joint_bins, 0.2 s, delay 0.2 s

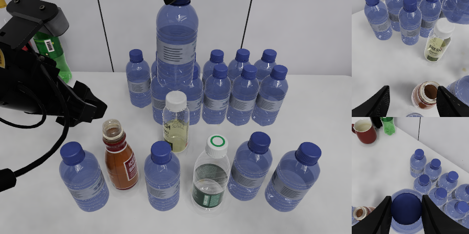R joints 40 98 -104 0 56 -2, 368 -17 345, 54 45 -71, 64 -77 0, 29. L joints -33 74 -51 0 30 -1, 302 122 208, 56 -36 -75, -53 -85 2, 52. Camera 34 -16 440, 72 0 -70, 1 -100 1

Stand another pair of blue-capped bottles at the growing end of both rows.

131 148 106 128 132 127 24 127 124 131 127 128 129 137
